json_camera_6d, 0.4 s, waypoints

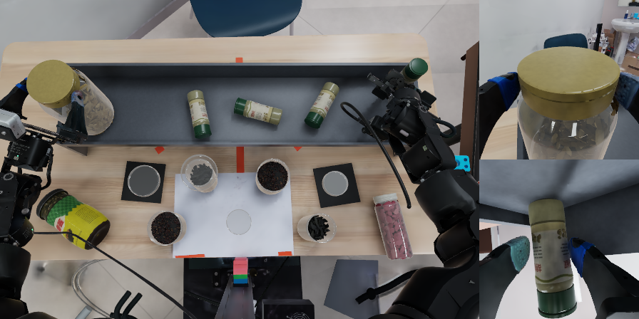R 357 -167 730, 34 -53 78, -84 -54 -1, 37. L -340 -134 609, 28 -95 11, 96 28 -7, 87. Camera 848, -1 -20 -98
{"right": {"position": [0.357, -0.167, 0.730], "rotation": [-0.426, 0.650, 0.630, -0.840, -0.543, -0.008], "gripper": 0.037}, "left": {"position": [-0.340, -0.134, 0.609], "rotation": [-0.034, -0.128, -0.991, 0.958, 0.278, -0.069], "gripper": 0.087}}

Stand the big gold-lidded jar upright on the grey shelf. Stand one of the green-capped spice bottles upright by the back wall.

{"right": {"position": [0.357, -0.167, 0.730], "rotation": [-0.428, 0.648, 0.630, -0.839, -0.545, -0.010], "gripper": 0.062}, "left": {"position": [-0.340, -0.134, 0.609], "rotation": [-0.032, -0.123, -0.992, 0.959, 0.276, -0.065], "gripper": 0.095}}
